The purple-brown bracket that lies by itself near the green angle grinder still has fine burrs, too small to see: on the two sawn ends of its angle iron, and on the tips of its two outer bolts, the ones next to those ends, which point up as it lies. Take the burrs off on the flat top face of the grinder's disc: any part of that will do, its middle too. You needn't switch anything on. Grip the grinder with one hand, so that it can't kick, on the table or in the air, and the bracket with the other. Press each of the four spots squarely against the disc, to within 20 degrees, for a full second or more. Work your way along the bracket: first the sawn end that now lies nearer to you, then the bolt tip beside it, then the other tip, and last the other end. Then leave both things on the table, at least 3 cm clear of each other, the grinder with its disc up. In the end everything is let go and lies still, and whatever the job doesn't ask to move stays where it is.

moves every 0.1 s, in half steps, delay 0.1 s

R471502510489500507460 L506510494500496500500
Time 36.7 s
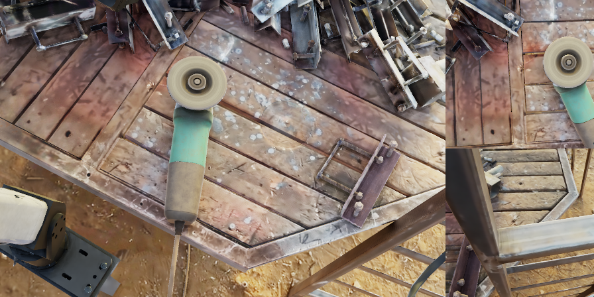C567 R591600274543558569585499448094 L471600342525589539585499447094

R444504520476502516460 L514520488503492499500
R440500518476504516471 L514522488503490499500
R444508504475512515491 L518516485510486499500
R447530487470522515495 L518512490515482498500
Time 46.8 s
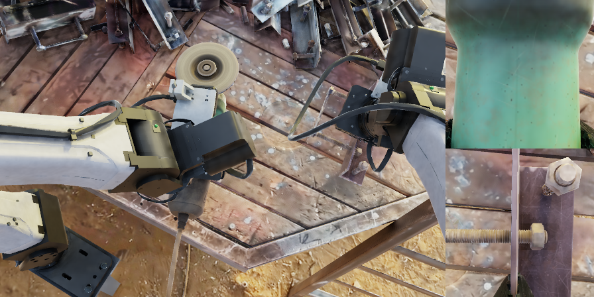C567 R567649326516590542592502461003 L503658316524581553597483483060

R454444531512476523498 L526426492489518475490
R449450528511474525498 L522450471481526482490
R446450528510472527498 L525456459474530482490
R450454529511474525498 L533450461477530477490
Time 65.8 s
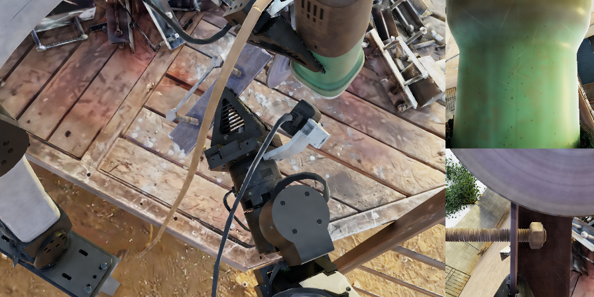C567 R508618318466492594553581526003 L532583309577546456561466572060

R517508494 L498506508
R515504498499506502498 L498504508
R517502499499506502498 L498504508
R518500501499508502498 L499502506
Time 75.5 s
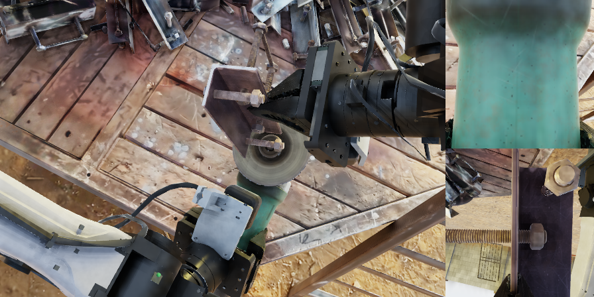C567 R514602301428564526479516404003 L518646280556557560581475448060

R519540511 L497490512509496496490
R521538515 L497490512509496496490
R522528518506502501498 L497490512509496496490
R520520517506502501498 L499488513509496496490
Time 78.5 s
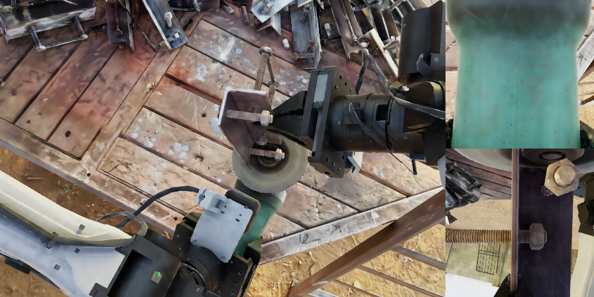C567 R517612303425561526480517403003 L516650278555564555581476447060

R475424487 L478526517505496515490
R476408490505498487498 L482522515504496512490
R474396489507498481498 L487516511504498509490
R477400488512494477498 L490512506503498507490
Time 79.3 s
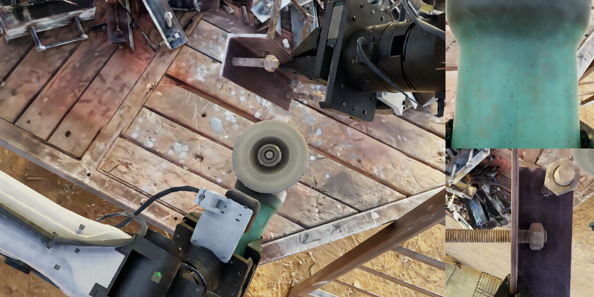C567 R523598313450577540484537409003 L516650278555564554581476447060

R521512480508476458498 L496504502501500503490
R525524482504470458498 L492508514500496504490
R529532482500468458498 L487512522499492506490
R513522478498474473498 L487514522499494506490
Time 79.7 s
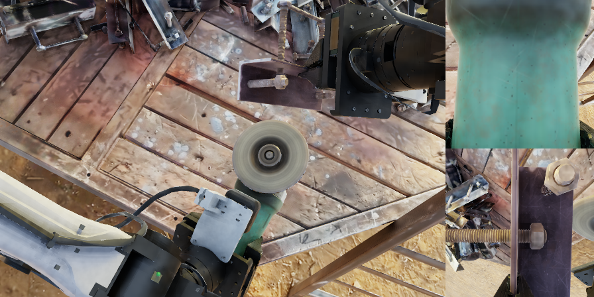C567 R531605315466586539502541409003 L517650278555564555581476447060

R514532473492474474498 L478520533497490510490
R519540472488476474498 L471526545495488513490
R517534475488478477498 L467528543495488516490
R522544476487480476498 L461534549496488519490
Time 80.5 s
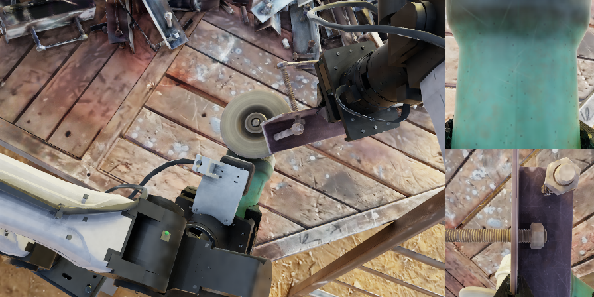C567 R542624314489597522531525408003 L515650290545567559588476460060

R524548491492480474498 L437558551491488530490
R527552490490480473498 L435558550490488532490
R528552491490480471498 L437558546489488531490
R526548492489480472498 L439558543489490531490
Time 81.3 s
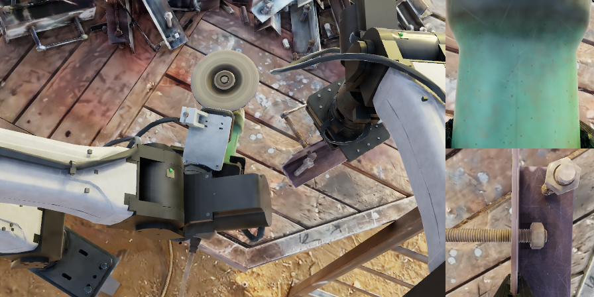C567 R554648314513599509551501414003 L507654308525573564597485479060

R524548491485478463498 L440580527484490535490
R520534491486482468498 L449574516483494529490
R515536490486480466498 L452574513485494526490
R511536490483478462498 L456578511484494523490
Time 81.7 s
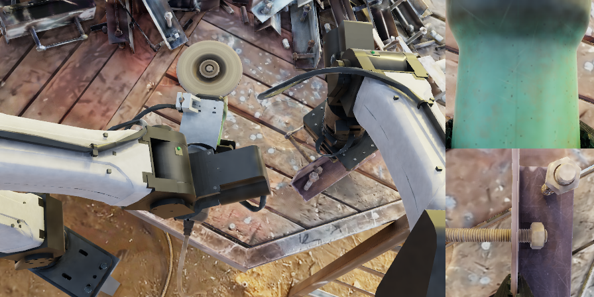C567 R560660314527596504556488418003 L503658314514576564599494486060

R503532490486482468498 L461588502485496521490
R498528492490486478498 L462594494484498519490
R494512490494492487498 L463590485485500517490
R493500491497494489498 L464584483485502514490
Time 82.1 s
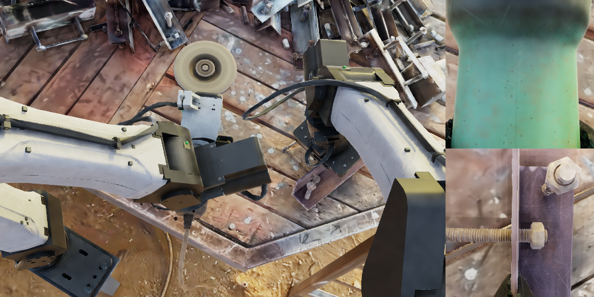C567 R561669314536593502560479423003 L502664317509577564599497489060

R490498489495496492498 L458582477481502517490
R489500484492496493498 L450584470477502519490
R487498478490496494498 L441584462474502524490
R485496475489496496498 L435584457470502526490
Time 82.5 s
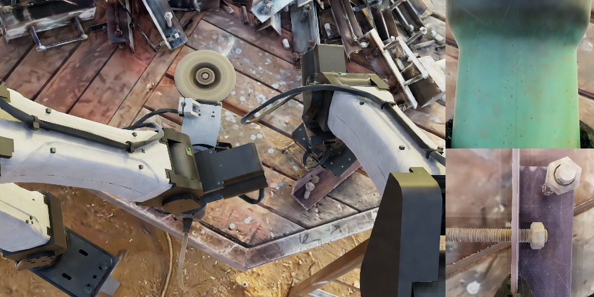C567 R562671316537593504560479423003 L502668316509578562599498489060

R485496475489496496540 L437568460474502524514
R483494474488496497540 L443554466478500522511
R481478477489496496530 L449520472485500517529
R479464480489496496505 L444514457478502522519
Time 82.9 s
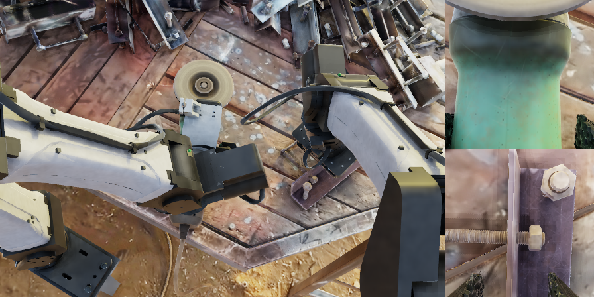C567 R562671316538592505560480423042 L503667318510576565599496489075

R475436487490496494500 L439508450474502524515
R471410494491496492500 L430516442471504534505
R469390498491496492500 L419530440466504541500
R469386489489496491500 L417536441466504545500
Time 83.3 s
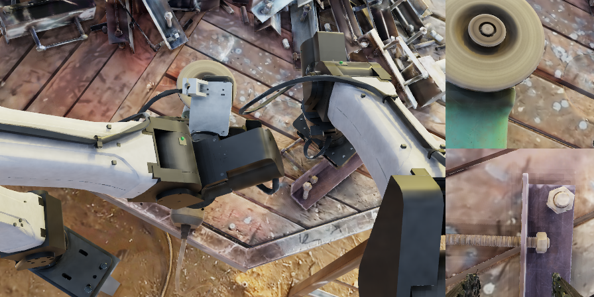C567 R562665320540591508561480423045 L509650320520566573598482490093

R475416471486498492500 L414566442461504549500
R479446457482500494500 L416596443460506551500
R480470448481500496500 L413622443458506554500
R480470455485500498500 L416628443457508553500
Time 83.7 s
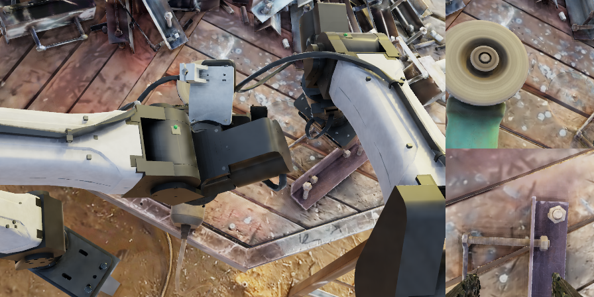C567 R560656323542590510562479424045 L509640320520563575598480491093

R480470463488500497500 L420626443456508551500
R480470463488500497500 L422626444456508551500
R483470466489502498500 L424624443457508549500
R491474469491502499500 L432614446457508544500
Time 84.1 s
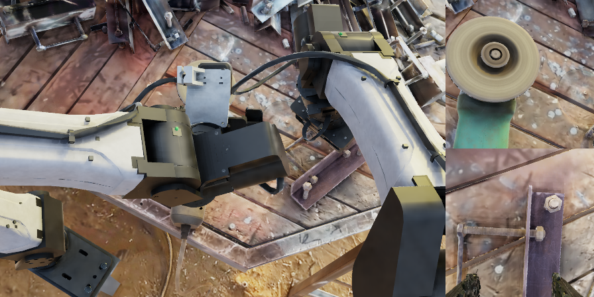C567 R559656321542590508562477425045 L506643319516565575599485492093

R499478471491502499500 L445590448461508535500
R503486476494502499500 L463562457465508523500
R503492483 L475544464472506516500
R501500491 L485532470478506510500
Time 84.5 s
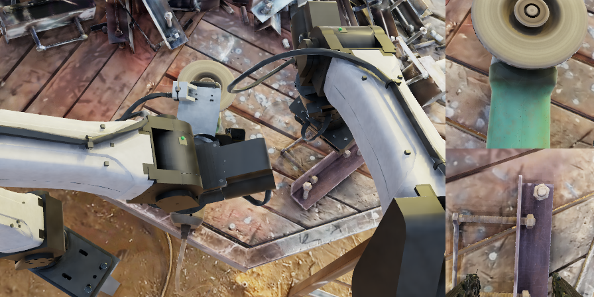C567 R558653319543590505561475425045 L500652316507573568600498492093

R500504496 L493524477483504506500
R499504497 L499516483487504502500
R500504500 L502508489491502499500
R500504500 L503504495
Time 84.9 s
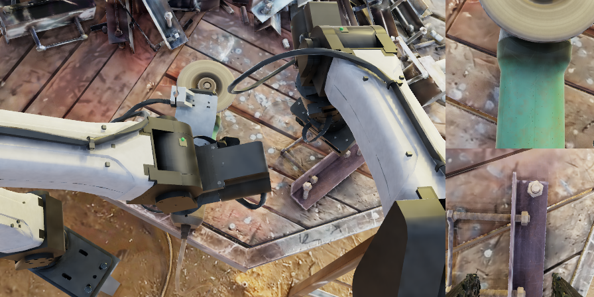C567 R558652318543590504561474425045 L498655313505578562600501490093

R500504500
R500504500
L503498502
L502498504
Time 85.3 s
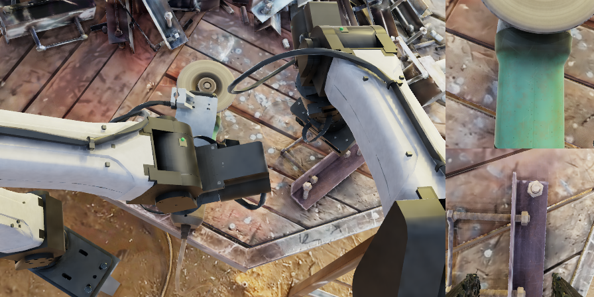C567 R558652318543590504561474425045 L498656312506579561599501490093

R500504500 L502498504
L502498504
R500504500 L503498502
L503498502
L503498502
L503498502
L503498502
L502498501
L501496503
L501496503
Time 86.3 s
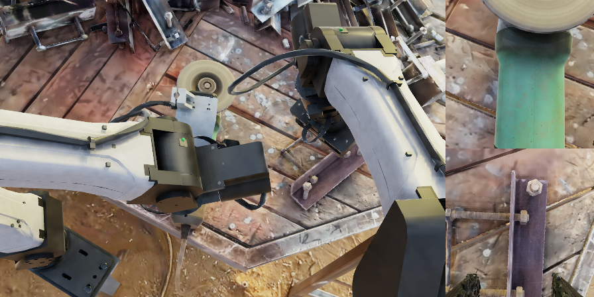C567 R558652317543590504561474425045 L498656312506579561599501490093

L501496503
hold
hold
hold
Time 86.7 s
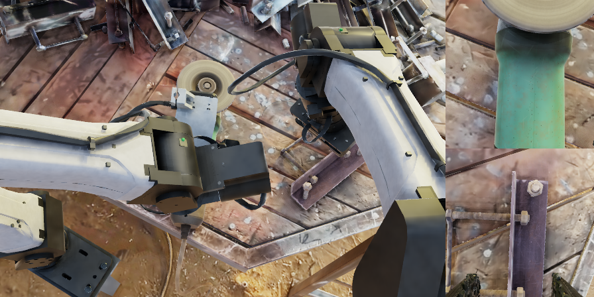C567 R558653318543590504561474425045 L498656312506579561599501490093

hold
hold
hold
hold
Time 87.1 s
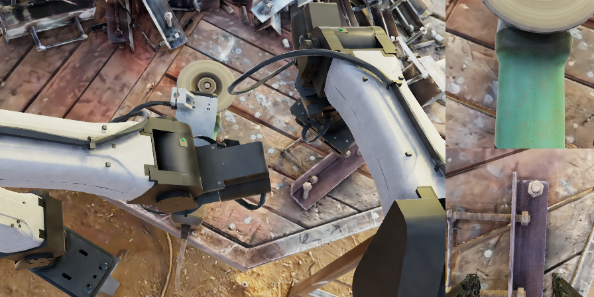C567 R558653318543590504561474425045 L498656312506579561599501490093

done
